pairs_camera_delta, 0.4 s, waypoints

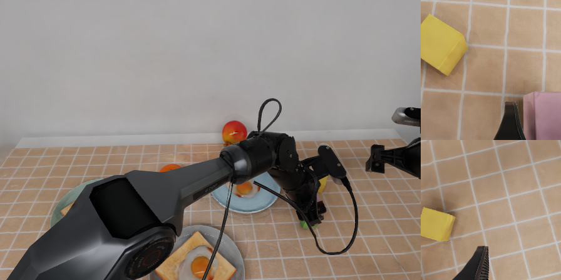R 386 61 539, 9 30 95, 98 13 -13, 96. L 221 141 565, 55 58 61, 10 67 -73, 53. Camera 544, 1 -73 -68

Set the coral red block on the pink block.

R: position x=+0 y=+0 z=+0 grip=+1 | L: position x=-11 y=-24 z=-23 rotation rx=-0.6 ry=-1.7 rz=-1.4 grip=+1
